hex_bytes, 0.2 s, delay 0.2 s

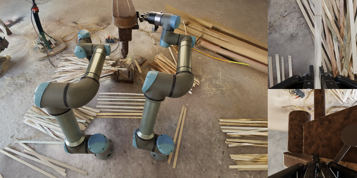R 44 495 983, -74 21 64, -65 -1 -76, 0. L -320 835 781, 0 100 0, 4 0 100, 13. Camera 1072, 2 83 55, 100 -3 0

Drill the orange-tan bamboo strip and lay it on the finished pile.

800800800800800800FFD8008087E67FF7FF8F3FFF
